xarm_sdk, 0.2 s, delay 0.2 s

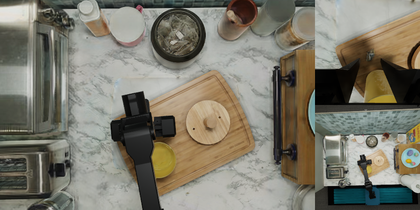R 470 91 73, 5 0 -100, 7 -100 0, 50. Camera 505 29 959, 4 2 -100, -1 -100 -2
arm.set_servo_cartesian([469.6, 91.0, 72.7, -179.9, -3.1, 4.0])
arm.set_gripper_position(497)

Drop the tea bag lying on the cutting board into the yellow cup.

arm.set_servo_cartesian([469.6, 91.1, 60.2, -180.1, -2.4, 0.8])
arm.set_gripper_position(509)
